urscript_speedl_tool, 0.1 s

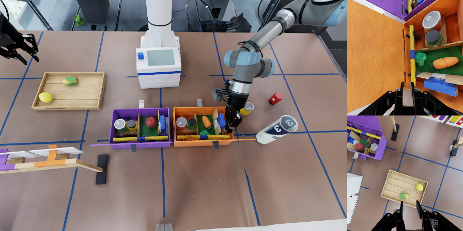R -534 498 465, 0 100 -1, -92 -1 -39, 40. L 279 663 255, -7 76 -64, 3 64 76, 24. Camera 793, 4 90 43, 100 -5 0

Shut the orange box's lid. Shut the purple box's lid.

speedl(in_tool([0.000, 0.000, 0.000, 0.00, 0.00, 0.00]), a=5) # right
rq_move(138) # right
speedl(in_tool([0.060, -0.156, -0.057, 0.00, 0.00, 0.00]), a=5) # left
rq_move(149) # left
